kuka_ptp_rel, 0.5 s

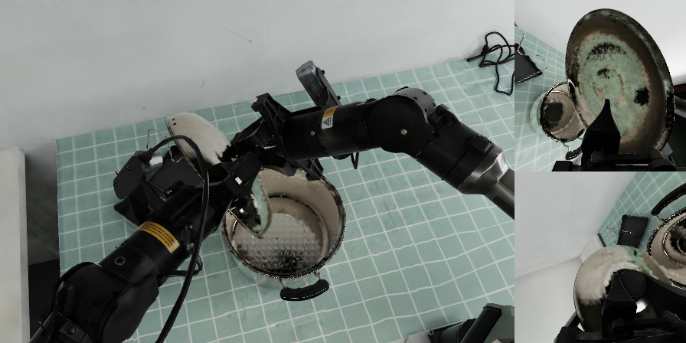R joints 32 85 -81 31 47 58, 318 -8 319, 39 68 -62, -44 -45 -78, 35. L joints -44 64 -60 -10 21 -51, 261 25 360, 62 -70 -36, -14 -55 83, 60. Camera 20 60 823, 45 -12 -88, -26 -97 0

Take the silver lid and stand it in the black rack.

R: PTP_REL {A1 0.09, A2 0.23, A3 -0.21, A4 -0.18, A5 0.39, A6 0.13}
R: GRIP(0.0)
L: PTP_REL {A1 -0.13, A2 -0.07, A3 0.04, A4 0.37, A5 -0.04, A6 -0.38}
L: GRIP(60.0)
